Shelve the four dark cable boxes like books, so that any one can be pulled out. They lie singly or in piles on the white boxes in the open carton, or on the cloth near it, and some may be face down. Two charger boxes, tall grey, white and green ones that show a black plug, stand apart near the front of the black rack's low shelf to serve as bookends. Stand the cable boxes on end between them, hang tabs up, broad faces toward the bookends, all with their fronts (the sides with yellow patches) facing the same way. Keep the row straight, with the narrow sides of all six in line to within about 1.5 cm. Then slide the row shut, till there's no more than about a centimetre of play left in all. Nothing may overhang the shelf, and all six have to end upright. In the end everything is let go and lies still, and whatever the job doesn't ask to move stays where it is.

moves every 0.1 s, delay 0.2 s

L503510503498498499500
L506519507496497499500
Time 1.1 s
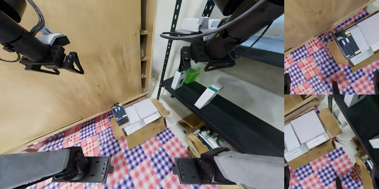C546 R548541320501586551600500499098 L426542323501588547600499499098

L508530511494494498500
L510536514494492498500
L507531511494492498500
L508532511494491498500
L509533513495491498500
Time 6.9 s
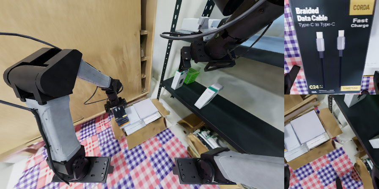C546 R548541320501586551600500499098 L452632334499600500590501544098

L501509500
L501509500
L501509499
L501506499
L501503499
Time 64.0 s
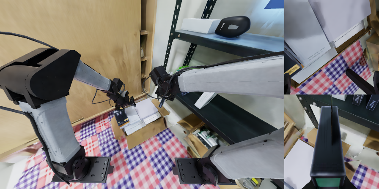C546 R541591340538569561582506443014 L473627337542590510590458506098

R536467496519523484490 L463501511497478520500
R534467499520523484490 L463500512498477520500
R534471500520522484490 L464501513498477520500
R534473501520522483490 L464504511498477520500
R533474501519520484490 L466506510498479519500
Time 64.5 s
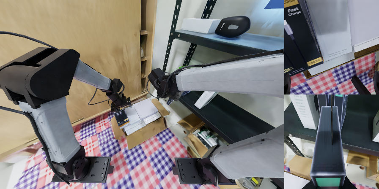C546 R552584338564550558567501426014 L464629336522597508593477528098

R532476502519518486490 L468509507497481517500
R528478502516514489490 L474509507498486514500
R523481502513510491490 L478509508500489511500
R517490500507507493490 L481509504500492509500
R514497498503505494490 L483509501499494508500
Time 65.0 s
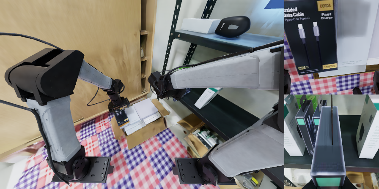C546 R561579338579533552553504416014 L458632336507600505589492544098

R512502497501504495490 L483509499498495508500
R512503497501504496490 L484509498498495507500
R512504496500504496490 L484508498499496507500
R511506495500503496490 L485508497499496507500
R511506495500503497490 L484509495498496507500
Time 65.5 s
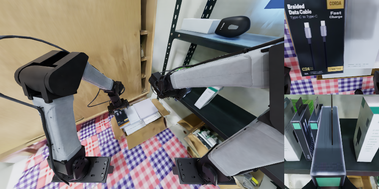C546 R562581339581532550552502415014 L457635334505600502589495546098

R511507494499503497490 L484510494498496507500
R511507493498503496490 L485508496499496506500
R511506494499503496490 L486506499500496506500
R511504494499503497490 L486504501500496506500
R511503493500503497490 L486504501500496506500
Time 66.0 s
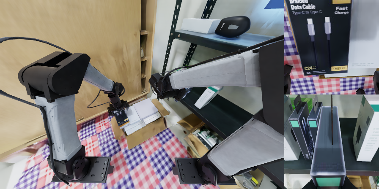C546 R562582339581532549552501414014 L457637333504600500589496546098

R510502493500502497490 L486504501500496506500
R510503493500502497490 L486503501501496506500
R510502494500502497490 L486503502501496506500
R510501494500503497490 L486503501500496506500
R510501494500503497490 L486503502501496506500
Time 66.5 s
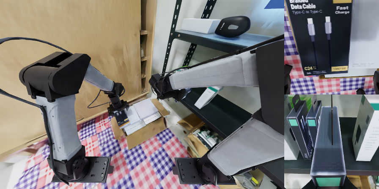C546 R562583339581532549552501414014 L456637332504600499589497546098

R509501494500502497490 L486503502501496506500
R509500495501502497490 L486503501501496506500
R510501494500502497490 L486503502501497506500
R510501494500503497490 L486503501500497506500
R510501494500503497490 L486503501500497506500
R510500494500502497490 L486502502501497506500
R509500495500502497490 L486502502501497506500
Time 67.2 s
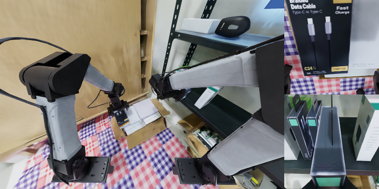C546 R562583339581532549552501414014 L456637332504600499589497546098

R510500494500503497490 L486502502501497506500
R510500494500503497490 L486502501500497506500
R509500495500502497490 L486502502501497506500
R509500495501502497490 L488502501500497505500
R510500494500503497490 L489502501500497505500
R510500494500503497490 L490502501500497504500
R509500495500502497490 L490502501500497504500
R509500495501502498490 L490502501500497504500
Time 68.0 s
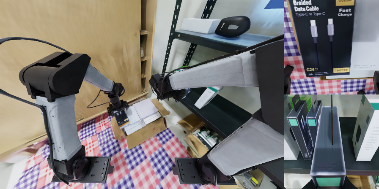C546 R562583339581532549552500414014 L456637333502600500589498546098

R509500494500502497490 L490502501500497504500
R509500494500503497490 L494501501500498503500
R510500494500503497490 L497501500500499502500
R509500495501502498490 L497501500
R509500496501502498490 L497501500
R509500495501502497490 L497501500
R509500495500502497490 L497501500
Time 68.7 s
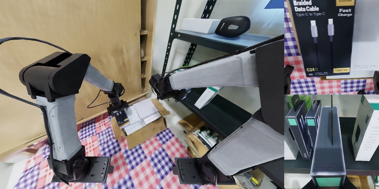C546 R562583339581532549552500414014 L456637333502600500589498546098

R510500494500503497490 L497501500
R510500494500503497490 L497500500
R509500495501502497490 L497500500
R509500495501502498490 L498500500
R509500494500503497490
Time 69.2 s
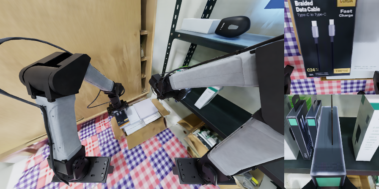C546 R562583339581532549552500414014 L455637333501600500588499547098

R510500494500503497490
R509500495501502497490
R509500496501502498490
R509500495501502497490
R509500495500502497490
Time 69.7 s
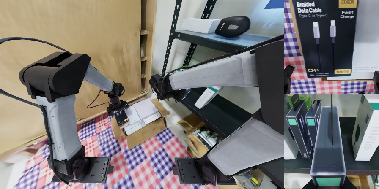C546 R562583339581532549552500414014 L455637333501600500588499547098

R510500495500503497490
R509500494500503497490
R509500495501502497490
R509500496501502498490
R509500495501502497490
R510500494500503497490
